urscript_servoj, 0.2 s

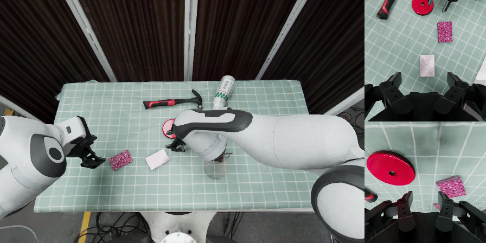R joints -33 37 55 -134 41 166 17, 481 38 61, 1 65 -76, -100 -2 -4, 49. L joints 11 -20 0 -159 -31 142 49, 395 279 181, 17 -30 -94, -86 -51 0, 85. Camera 192 -24 895, 41 1 -91, 3 -100 0
servoj([-0.5692, 0.6503, 0.9668, -2.3390, 0.7108, 2.8921, 0.2995]) # right
rq_move(108) # right
servoj([0.1853, -0.3447, -0.0010, -2.7742, -0.5440, 2.4767, 0.8595]) # left
rq_move(0) # left

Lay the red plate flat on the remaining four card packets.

servoj([-0.4899, 0.6575, 0.8586, -2.2422, 0.6459, 2.8009, 0.3593]) # right
rq_move(107) # right
rq_move(1) # left
